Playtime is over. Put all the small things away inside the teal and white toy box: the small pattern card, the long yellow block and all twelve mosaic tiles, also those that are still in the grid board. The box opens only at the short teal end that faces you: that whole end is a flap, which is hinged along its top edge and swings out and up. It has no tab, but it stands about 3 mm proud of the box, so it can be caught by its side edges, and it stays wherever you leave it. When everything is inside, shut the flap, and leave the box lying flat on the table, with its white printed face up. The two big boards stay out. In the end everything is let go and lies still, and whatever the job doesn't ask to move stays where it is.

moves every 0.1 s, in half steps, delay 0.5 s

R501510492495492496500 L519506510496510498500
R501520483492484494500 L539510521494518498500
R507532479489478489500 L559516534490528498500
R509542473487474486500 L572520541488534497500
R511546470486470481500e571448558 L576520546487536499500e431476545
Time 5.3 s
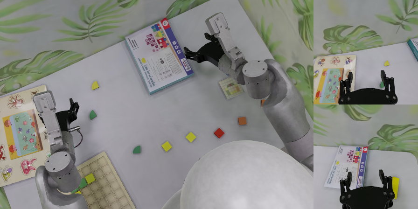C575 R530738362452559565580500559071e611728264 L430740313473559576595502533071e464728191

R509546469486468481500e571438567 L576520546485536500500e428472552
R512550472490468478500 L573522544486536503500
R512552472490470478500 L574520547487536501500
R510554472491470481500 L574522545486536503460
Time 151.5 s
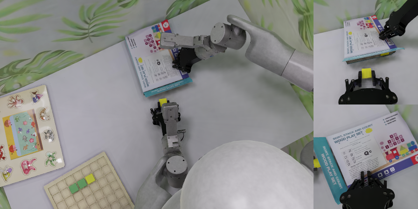C575 R516772357448586502501498600008e615699312 L508775325486547587599500515024e472732202

R505516487 L497494503
R506516485 L497494503
R505516487 L497494503
R505516487 L498496504
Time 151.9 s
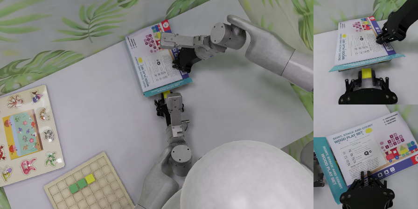C575 R516772357448586502501498600008e615699312 L510777332486546588599500516024e477733208

R505516487 L499496502
R505516487
R505516487
R505516487
R505516487
R505516487 L498502506
R505516487 L497504512
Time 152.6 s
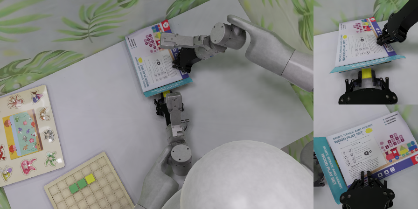C575 R516772357448586502501498600008e615699312 L510776332485545588599500517024e477733209

R505516487 L496506514
R505516487 L499504508
R505516487 L498502510
R505516487 L499502513
R505516487 L498502514502500501490
R505516487 L499504513e491498520
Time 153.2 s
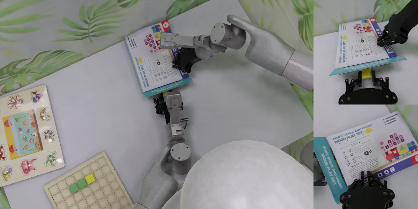C575 R516772357448586502501498600008e615699312 L509776334485545588599500516024e477733210

R505516487 L499504513502500501490e490498519
R505516487 L496504516505500504490
R505516487 L496506514506500502490
R505516487 L501504509
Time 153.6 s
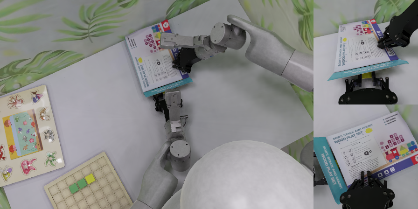C575 R516772357448586502501498600008e615699312 L509777336485544588599499517024e477733211

R505516487 L500504511502500501490
R505516487 L499504513504500502490
R505516487 L498502514506500502490
R505516487 L500504511e491496516
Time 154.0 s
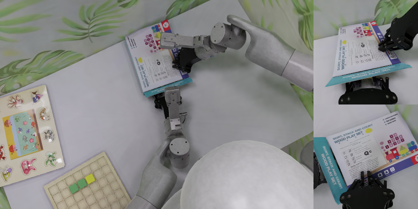C575 R516772357448586502501498600008e615699312 L508777339485542590599500517024e476732215

R506516485 L501504509e488496517
R505516487 L499502508502500501490
R505516487 L497504503
R505516487
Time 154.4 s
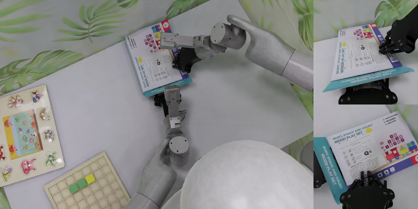C575 R516772357448586502501498600008e615699312 L508777341484539591599500517024e476732216

R505516487
R505516487
R505516487
R505516487
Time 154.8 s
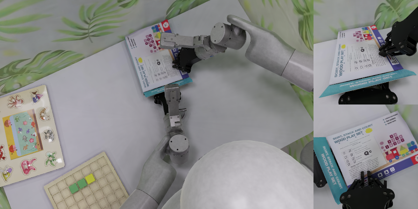C575 R516772357448586502501498600008e615699312 L508777343484537591599500517024e476732219

R505516487
R505516487
R505516487 L500500496500500500514
R505516487 L500500496
R505516487 L501496487
R506516485 L503492482500500500493
R505516487 L507490464500500500491
R505516487 L509488447500500500494
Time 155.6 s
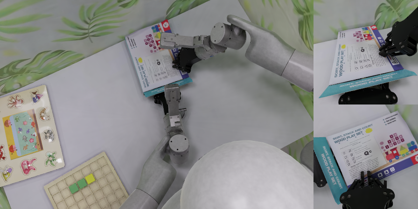C575 R516772357448586502501498600008e615699312 L508777343484537592599500517025e476732219

R505516487 L500488428496508498500
R505516487 L490486417492514499500
R505516487 L461484407492524499500
R505516487 L446480403494534498500
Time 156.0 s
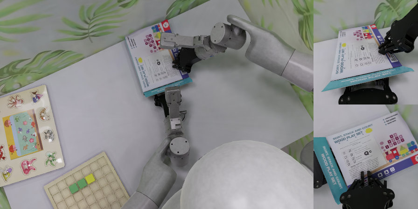C575 R516772357448586502501498600008e615699312 L508777340484537591599500517031e474732216

R505516487 L422484408497536503500
R505516487 L420482418499538502500
R505516487 L417484423499540502500
R505516487 L414484426498540504500
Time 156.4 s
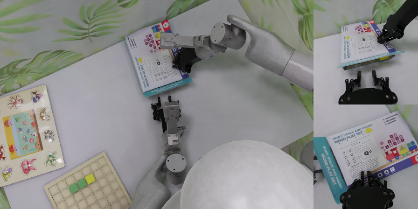C575 R516772357448586502501498600008e615699312 L507774326491541591600500510028e465729205

R505516487 L415488429500538504507
R505516487 L415492429501538503507
R505516487 L414500426498538504505
R505516487 L411502427498538504500
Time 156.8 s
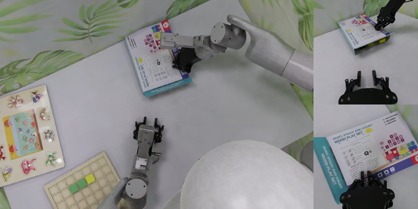C575 R516772357448586502501498600008e615699312 L495772307517543589598499482028e441714190

R505516487 L413502428500538504500
R505516487 L411506429500538504500
R505516487 L412508430498538504500
R505516487 L413510433500536504500
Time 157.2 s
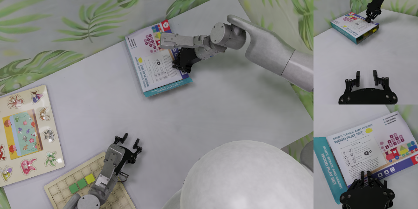C575 R516772357448586502501498600008e615699312 L480770292542543580589499454034e427694182

R505516487 L425512442501532503500
R505516487 L436514451501528503500
R505516487 L456516470501518503500
R505516487 L470518485502510501500e508528512
